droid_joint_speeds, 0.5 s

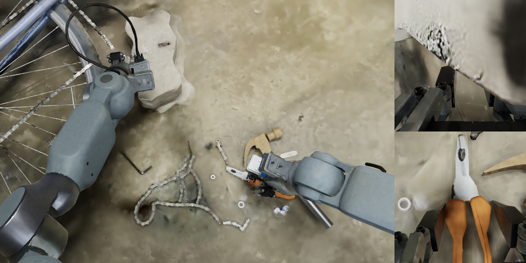R joints -40 48 -47 89 28 -36 -8, 299 -96 12, 15 31 -94, 90 -43 0, 53. L joints 32 -69 20 -47 34 21 20, 636 237 30, 61 4 -79, -78 -10 -61, 25. Camera 130 62 1264, 23 -1 -97, -6 -100 0

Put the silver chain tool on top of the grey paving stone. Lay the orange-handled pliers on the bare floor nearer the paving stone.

[0.04, -0.01, -0.06, 0.00, 0.05, 0.03, 0.05, 0.90, 0.01, 0.02, 0.00, -0.04, 0.00, 0.02, 0.00, 1.00]
